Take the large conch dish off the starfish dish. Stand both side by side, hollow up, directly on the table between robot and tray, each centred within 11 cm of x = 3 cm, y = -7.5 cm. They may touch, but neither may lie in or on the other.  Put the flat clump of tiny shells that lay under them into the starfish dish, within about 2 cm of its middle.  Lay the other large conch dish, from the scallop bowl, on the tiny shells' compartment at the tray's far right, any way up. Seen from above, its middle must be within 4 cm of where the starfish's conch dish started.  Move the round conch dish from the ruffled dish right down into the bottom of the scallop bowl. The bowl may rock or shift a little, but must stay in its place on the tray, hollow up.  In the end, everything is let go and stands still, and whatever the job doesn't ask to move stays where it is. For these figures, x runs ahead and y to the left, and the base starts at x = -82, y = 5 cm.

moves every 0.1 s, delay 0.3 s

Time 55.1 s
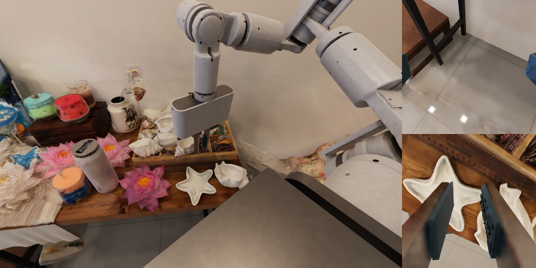C542 R503595349496600506585500553021e564526373 L341695277454567558579500561094e415641173 E462542

R511497560501513501500
R511497561501514501500
R512498561501514500500
R512498560501513500500
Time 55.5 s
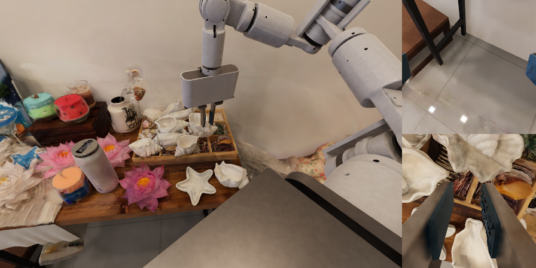C542 R507592374496600509594500535021e573527375 L341695277454567558579500561094e415641173 E462542

R510503555501512500505
R508509551501511500505
R505522539501507500500
R502532528501504500500
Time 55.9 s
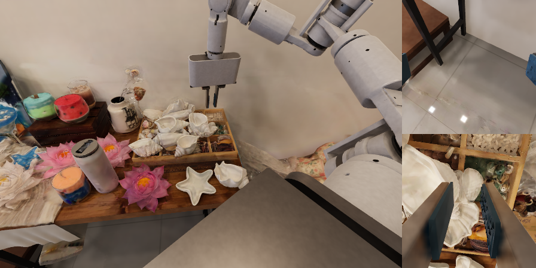C542 R512592400498599511599500517023e576530375 L341695277454567558579500561094e415641173 E462542

R501534519
R500533513
R499524509
R499517506
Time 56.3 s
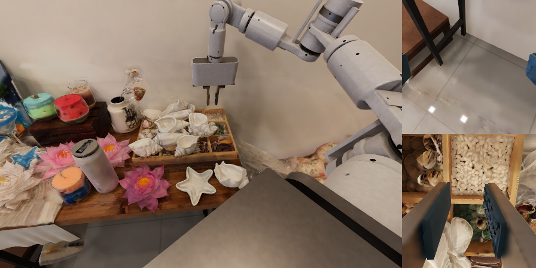C542 R513603413499599512600500510025e574534377 L341695277454567558579500561094e415641173 E462542

R500508502e500509502
R500502500e501506501
hold
hold
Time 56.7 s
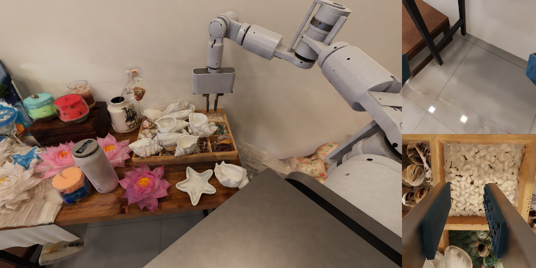C542 R512610416499599512600500509025e574539378 L341695277454567558579500561094e415641173 E462542

hold
R500509504
R499517508500499501500
R499518508
R500517506
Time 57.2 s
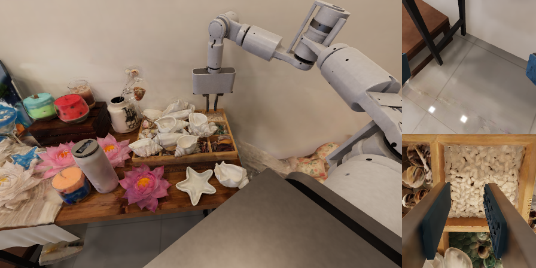C542 R513611416499599512600500510025e574541378 L341695277454567558579500561094e415641173 E462542

R500515503
R499513500
R500507500
hold
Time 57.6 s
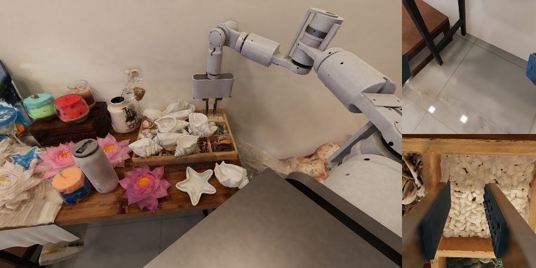C542 R512618419498599512599501510025e574544379 L341695277454567558579500561094e415641173 E462542

hold
hold
R500501500
R500502500
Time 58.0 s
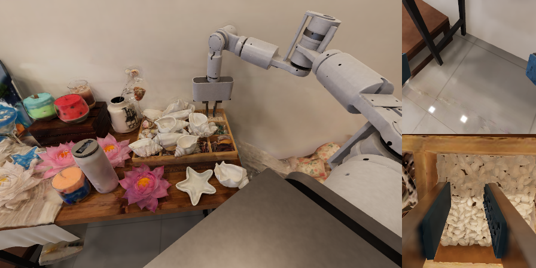C542 R512620419498599512599501510025e574545379 L341695277454567558579500561094e415641173 E462542

hold
R500502500
R500503500
R500502500
R500502500
R500503500
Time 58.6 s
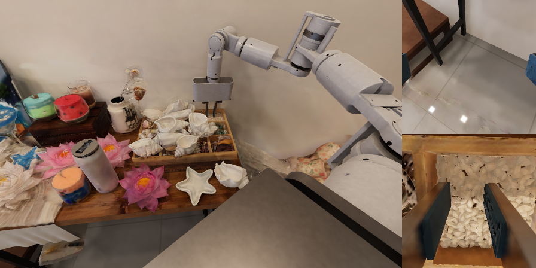C542 R512621419498599512599501510025e574545379 L341695277454567558579500561094e415641173 E462542

R500502500
R500502500
R500503500
R500502500
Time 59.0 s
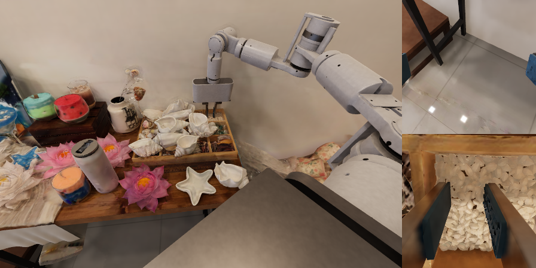C542 R512622419498599512599501510025e574546379 L341695277454567558579500561094e415641173 E462542

hold
hold
R500499500
R501498500
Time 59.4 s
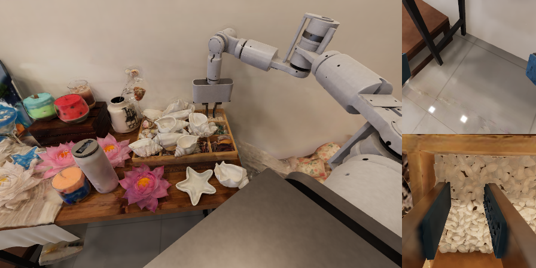C542 R512622419498599512599501510025e574546379 L341695277454567558579500561094e415641173 E462542

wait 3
R500499500
R500499500500500500495
R500500500500500500495
R500500500500500500493
R500500500500500500493
R499500500500500500493
R500501500500500500494
R500501500500500500495
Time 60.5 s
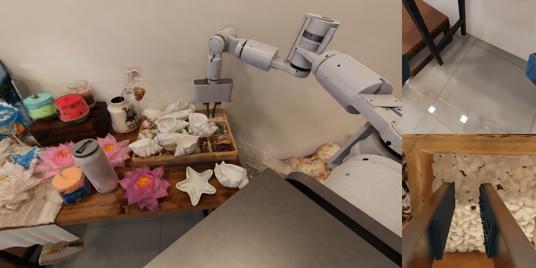C542 R512622419498599512599501510015e574546379 L341695277454567558579500561094e415641173 E462542

R500500500500500500495
R500500500500500500495
R500491499500500500507
R500481498
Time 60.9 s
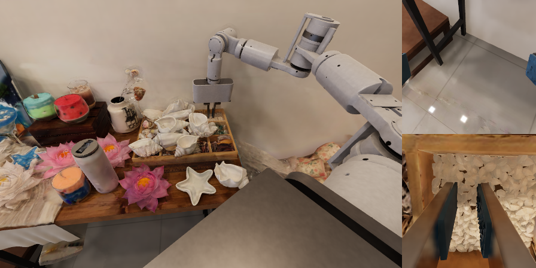C542 R512622419498599512599501510014e574546379 L341695277454567558579500561094e415641173 E462542

R500476498
R500474498
R500480499
R500486499
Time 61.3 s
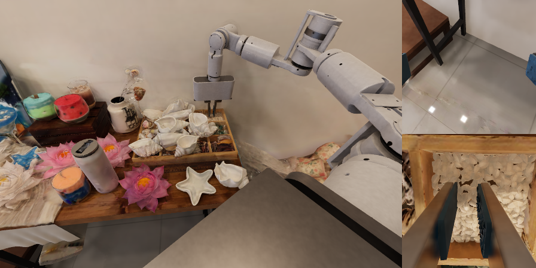C542 R513617418499599512600500510014e574543379 L341695277454567558579500561094e415641173 E462542

R500493500
R499498500
hold
hold
